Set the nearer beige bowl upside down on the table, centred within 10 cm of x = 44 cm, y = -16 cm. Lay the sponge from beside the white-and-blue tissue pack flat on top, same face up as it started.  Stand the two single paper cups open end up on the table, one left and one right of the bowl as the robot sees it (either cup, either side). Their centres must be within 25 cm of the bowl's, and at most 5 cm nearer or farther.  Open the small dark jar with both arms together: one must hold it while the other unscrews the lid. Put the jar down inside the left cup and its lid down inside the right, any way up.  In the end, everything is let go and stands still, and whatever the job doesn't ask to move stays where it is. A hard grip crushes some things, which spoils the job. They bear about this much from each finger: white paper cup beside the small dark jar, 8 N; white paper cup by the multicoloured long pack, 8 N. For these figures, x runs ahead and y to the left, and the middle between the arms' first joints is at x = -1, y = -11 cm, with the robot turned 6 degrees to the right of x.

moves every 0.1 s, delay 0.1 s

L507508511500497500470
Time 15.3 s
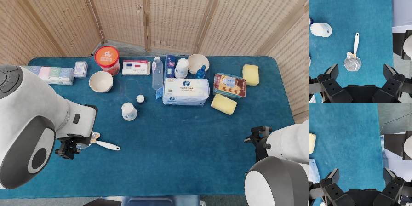C568 R568638263498600499485499401085e552553146 L443640278500600496489496401085e429552164

L514516521500494500470
L521524531500491500471
L521524528498491500485
L524527530497491500500
L526527533497490499500
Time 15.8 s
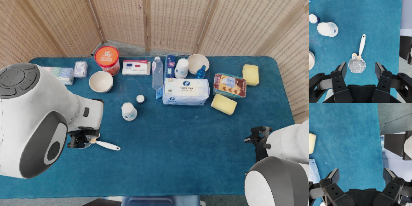C568 R568638263498600499485499401085e552553146 L447644285499600499495499400055e431550170

L528528537498488499500
L524524531498490499500
L524525532498490499500
L525526533498489499500
L527528537498488498500
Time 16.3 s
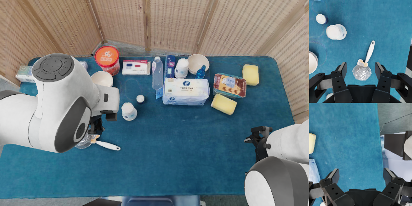C568 R568638263498600499485499401085e552553146 L454652295499600499506499400055e434546186

L523524531498490498500
L523526532498490498500
L524527534498489499500
L526528537498488499500
L522524531498491499500
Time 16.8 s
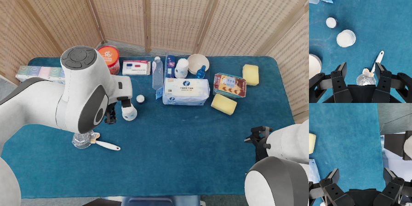C568 R568638263498600499485499401085e552553146 L462660306500600499517499402055e436545202

L522526533498491500500
L521528534499490500500
L523529538500489500500
L518526532500491501500
L519528533499491502500
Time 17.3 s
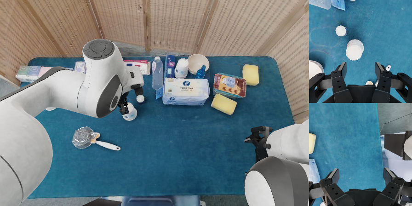C568 R568638263498600499485499401085e552553146 L469668317502600499529499404055e439548217

L520529534499490502500
L523531537500489502500
L520527531500491501500
L519533529500490501500
L516537527500488502500
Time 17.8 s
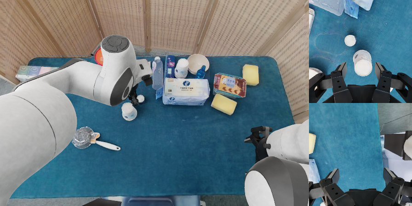C568 R568638263498600499485499401085e552553146 L476676327502600499540498408055e442553231

L514539525500487502500
L512534521500489502500
L508532517500490502500
L504528513501490502500
L502525510501491502500
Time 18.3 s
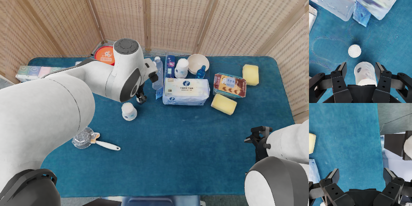C568 R568638263498600499485499401085e552553146 L481687333502600499552498415055e444559242

L501522508501492502500
L501519506501494502500
L501517506501495502500
L501516506501495503500
L501516506500495503500
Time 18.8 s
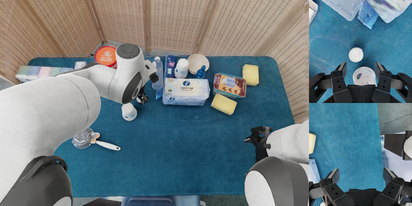C568 R568638263498600499485499401085e552553146 L481693335502600499559498420055e446562246

L501516506500495502500
L501514506501496502500
L500512506501497502500
L500509505
L500507504
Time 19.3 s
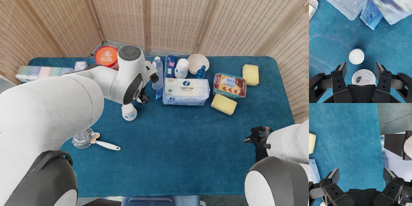C568 R568638263498600499485499401085e552553146 L481696335502600499563498422055e446563247

L500506504
L500506504
L500506503
L500505503
L500503502
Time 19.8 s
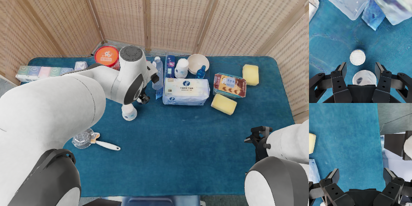C568 R568638263498600499485499401085e552553146 L481697336500600500564500423055e447564248

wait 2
L500498499
L500498499
L500498498
L500498498
L500498498
L500498498
L500498498
L500498498
L499505501
L499510503
L499514505
L499517506
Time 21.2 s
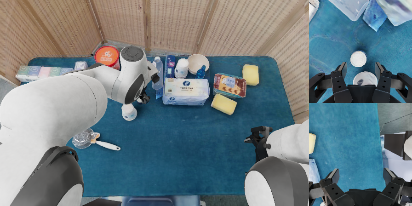C568 R568638263498600499485499401085e552553146 L482698336500600500564500423055e448565249

L500516507
L500516507
L501515507
L501515506
L501516506
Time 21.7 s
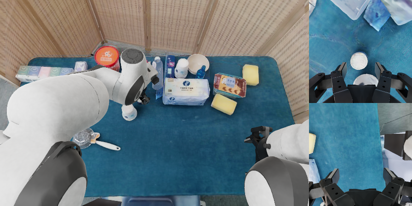C568 R568638263498600499485499401085e552553146 L481702337500600500564500423055e448567251

L500514505
L500511506
L500508506
L501506506
L501506505
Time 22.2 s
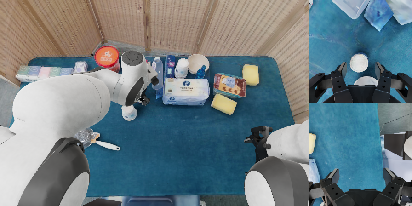C568 R568638263498600499485499401085e552553146 L481704337500600500564500423055e448568253

L501506505
L500506504
L500505503
L500503502
hold
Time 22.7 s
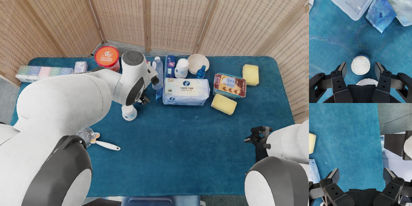C568 R568638263498600499485499401085e552553146 L481706338500600500564500423055e449569254

hold
L500498499
L500498499
L500498499
L499498499
L499498499
L499498499
L499498499
L500498499
L500498499500501500460
L500498499500501500460
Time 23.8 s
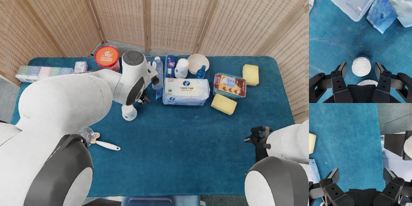C568 R568638263498600499485499401085e552553146 L481706339500600500564500423055e449569254

L500498499500500500460
L500498499500500500461
L500499498500500500464
L500499498500500500464
L500499498500500500464
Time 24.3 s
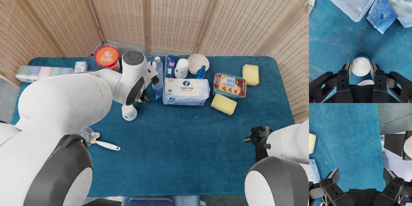C568 R568638263498600499485499401085e552553146 L482706339500600500563500423036e449569254

L499499498
L499499498
L499499498
L499499498
L499499498
L499499498
L500485499500501498490
L500470500501502496490
L500468500501502495490
R498501505500500505470 L500460498501503492490
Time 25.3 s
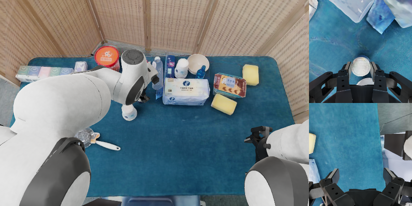C568 R568638263498600499485499401085e552553146 L482702339500600502563501423036e448567252

R496501510501499510470 L501456495501504488490
R494502515501499515470 L502453493501506486490
R494502515501499514484 L501465493501505489490
R492504520501499517500 L505465490502506486490
R489505525501498521500 L511464486503507481490
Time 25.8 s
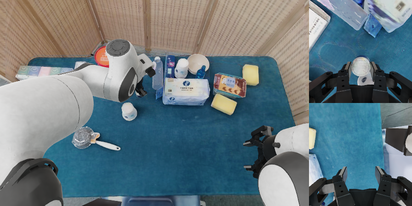C568 R568637264488599501486499401055e554553147 L481686339511599506560498420036e443560243

R490505522500498518500 L511473488503507484490
R491505525500498520500 L511476487505507483490
R489505528500498522500 L514479485507507480490
R488504531501497526500 L519479482508508477490
R489505532501497527500 L519479480509509476490
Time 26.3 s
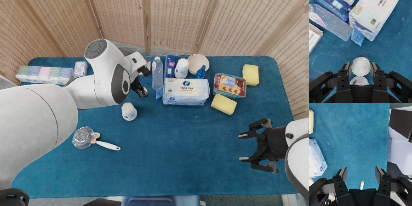C568 R564638271464593504488499401055e560549155 L487676334534594508552489415036e439554235

R490505532500497527500 L518477480510509477490
R490505532500497527500 L518476482510509477490
R489504532500497527500 L520474481510509476490
R490504532500497527500 L522472481510509475490
R491504532501497527500 L522471482510509475490
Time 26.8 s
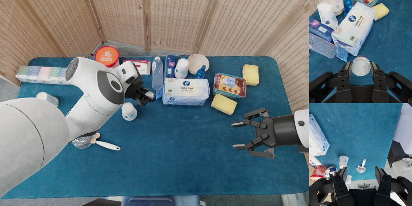C568 R561638280435575505490498400055e565546171 L494670326561578513538485409036e437551228

R492505533501497527500 L522470483510509475490
R492506534501497526500 L522469484510509474490
R493506534501497526500 L523469484511509473490
R493507534502497526500 L522469485511508473490
R494507534502497526500 L522468486511508473490
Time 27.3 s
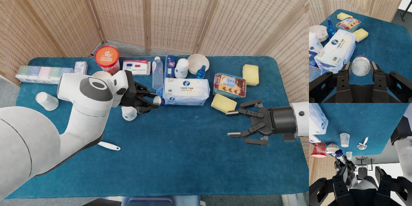C568 R557638289412548505494498400055e567547193 L502662317583555510522484404036e436549224

R495508534502497526500 L521468487512507473490
R496508533502497526500 L521467488512506473490
R489510533502497526500 L520468490512506473490
R480512533502498526500 L520469491512506472490
R468514527502498520500 L518471494511505473490
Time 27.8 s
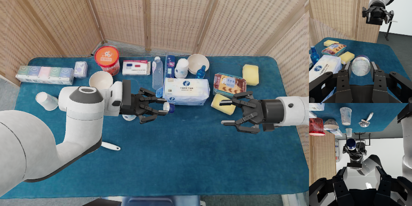C568 R553638299401516503497499400055e568554217 L509653307596528503506490401036e435549224

R462515519502498514500 L516475499510503474490
R463511513502499509500 L514479503508502477490
R474503508501500506500 L509485509507500482490
R479500506501501503500 L505489514505498487490
R482501504 L503490518504497490490
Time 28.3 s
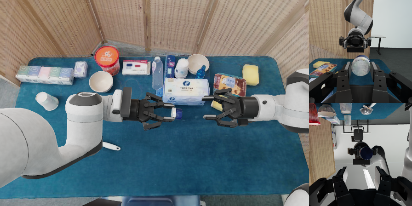C568 R540643304400502500500499400055e566560229 L514647300600508496496496400036e433551228

R481503504 L502490519504496492490
R481504503 L502489520504496492490
R481504502 L502489520504496492490
R483503502 L502492516503497493490
R485503502 L502496512502499495490
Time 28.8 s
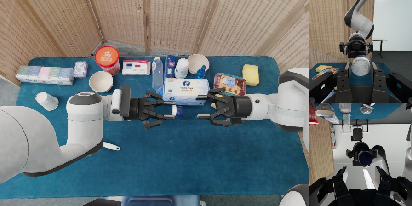C568 R535644305400501499501499400055e565560229 L515645303600503498498499400036e432551230

R486502501 L502500506
R486502501501503501500 L502501502
R488501501501503501500 L502500499
R490500501 L501499497
R492499501 L500498497
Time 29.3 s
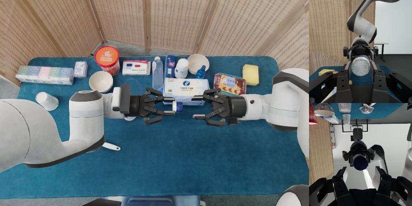C568 R532645305400501499501499400055e564560229 L515645306600499499499500400036e431553234

R494499501 L499498498
R495498500 L499498498
R497498499 L498499498
R498497499 L499499498
R499498500 L499499498
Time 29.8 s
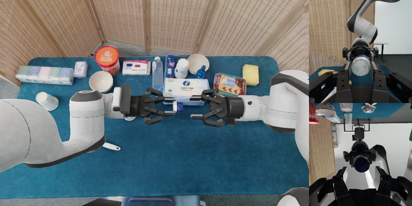C568 R531645305400500501499500400055e563560229 L515645306600499499499500400036e431553234

L499499498
L499499498
L499499498
L499499497
L499500497
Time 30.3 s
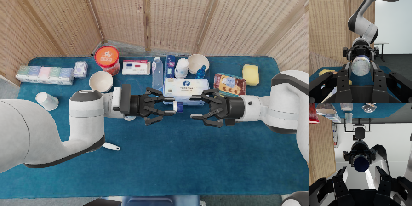C568 R530644305400500502498500400055e563559228 L515645306600499499499501400036e431553233

L499501497
L499502497
L499502498
L500501500
hold
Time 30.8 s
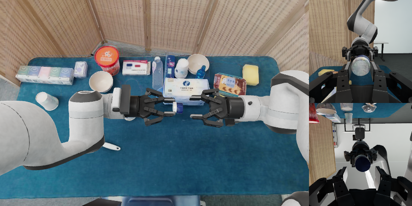C568 R530644305400500502498500400055e563559228 L515645305600499499499501400036e431553232

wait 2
R494502499
R488503497
R487503496
R486502496
R487501497
R489499497
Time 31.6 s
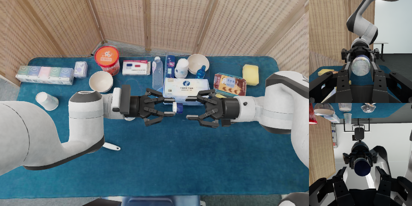C568 R526646304400500501499499400055e562559228 L515645305600499499499500400036e431553232

R490498497
R492497497
R492496497
R492496497
R493495497
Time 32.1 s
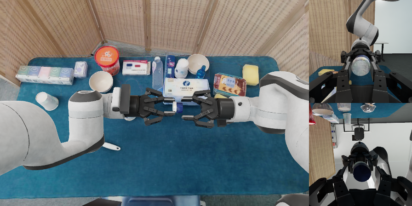C568 R523647304400500501499499400055e561559228 L515645305600499499499500400036e431553232

R495495497
R498494497
R499494497
R500494497
R500494497
R500494497
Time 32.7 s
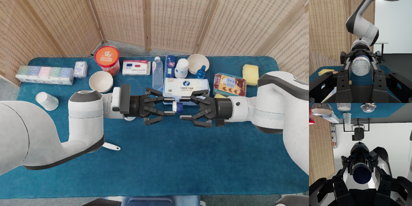C568 R522647304400500501499499400055e561559228 L515645305600499499499500400036e431553232

R500496497
R500498498
hold
hold
R500502501
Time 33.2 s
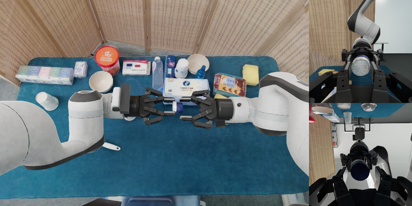C568 R522645303400500502498500400055e561558226 L515645305600500499499500400036e431553232

hold
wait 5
R500502501500499500460
R500502501500499500460
R500502501500499500460
R501502501500499500460
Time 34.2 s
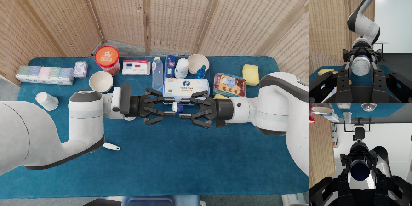C568 R522645304400501502498500400038e561558226 L515645305600500498498500400036e431553232

R500501500500499501464
R500501500500499501464
R500501500500499501465
hold
hold
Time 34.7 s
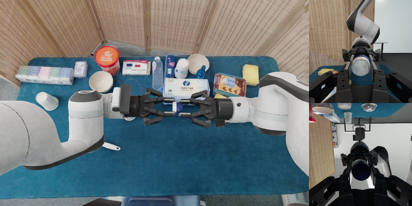C568 R522645304400500502498500400035e561558226 L515645305600500498498500400036e431553232

hold
hold
R503500499
R505500499
R505500499 L501499500492499500490
R505500499 L500499500483499500490
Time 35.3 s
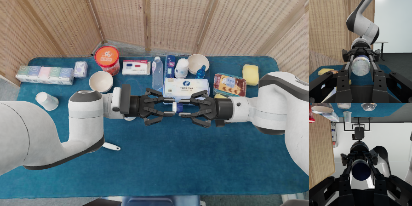C568 R522645304400500501499500400035e561558227 L515645305600500498498500400036e431553232

R505500499 L500499500468499500490
R504500499 L499498501457499500490
R504499500 L499498501447499500490
R504500500 L499499501441499501490
R504500500 L498499501435499501490
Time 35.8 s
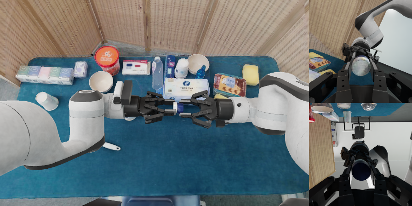C568 R522645304400499502498500400036e561559227 L516645305600501498498454411036e431553232

R503500500 L498499500432499501490
R503501499 L497500500430499501490
R503501499 L497500500430499501490
R503501499 L497500499429499501490
R503501499 L498500499429499501490
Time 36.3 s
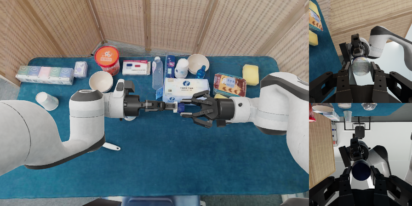C568 R523645304400499502498500400035e562559227 L516645305600501498500401483036e432553232

R502501499 L498500499429499501490
R502501498 L498499498429499501490
R503500499 L498499498429499501490
R504500499 L498499498429499501490
R505500499 L498499498429499501490
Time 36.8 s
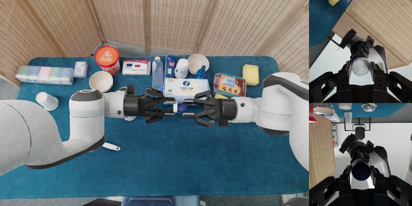C568 R525646304400500502498500400035e562559227 L516645305600501498502430571036e432553232

R506499499 L497499499430499501490
R504499499 L497499499452499500490
R502498498 L497499499473499499490
R499498498 L497499498489499499490
R498498498 L497500498495499499490
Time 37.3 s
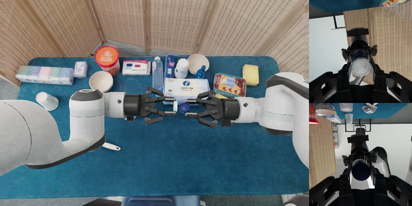C568 R527646304400501503497500400035e563559227 L516645306600501498502490599036e432553232

R497498498 L498500498
R498497498 L498500498
R498498498 L498500498
R498498498 L498500498
R498499499 L499500498
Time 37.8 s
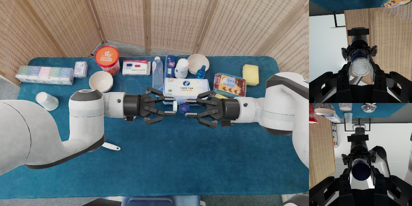C568 R527646304400500502498500400035e563559227 L515645306600500498502493600036e432553232

hold
hold
hold
hold
hold
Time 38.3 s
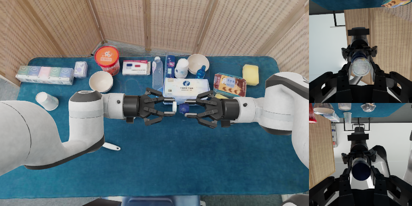C568 R527645304400500501499500400035e563559227 L515645305600500499501494600036e432553232

hold
hold
R511492501500500492490 L498505498506504506490
R522483501499500485490 L496511497510508511490
R531474503499501478490 L495517497513512516490
R534463503499502475490 L493519498515515520490
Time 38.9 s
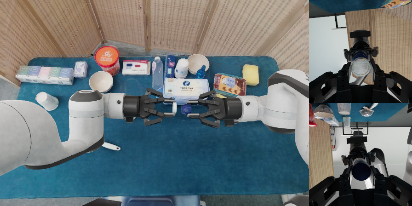C568 R530646304400507499501500400035e563558225 L515646304600503496505490599036e432553232

R534457501500503474490 L492520500517515521490
R532457500500503474490 L492520501517516521490
R531460499500503474490 L492521501517516521490
R530464499500503475490 L491521501517516521490
R519475499500503483490 L490521501518515521490
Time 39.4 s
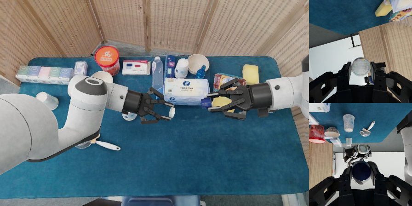C568 R545634305408540498501500400035e564550210 L513653303594527480526477594036e433552232

R509485500500503490490 L489521501518515521490
R501495499500503496490 L489521501518515521490
R498501499499503498490 L488520502518515520490
R498502499499503498490 L488520503518516520490
R498502499499503498490 L488519504518516520490
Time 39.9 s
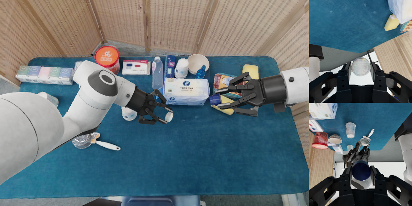C568 R549628305413549499501500400035e565548204 L511661301581552472548469582036e436552230

R498500498 L489520505518516520490
R498498497 L490520505518515520490
R498496496 L491522505518515520490
R498495496 L492524506517515520490
R499496497 L494527506517514521490
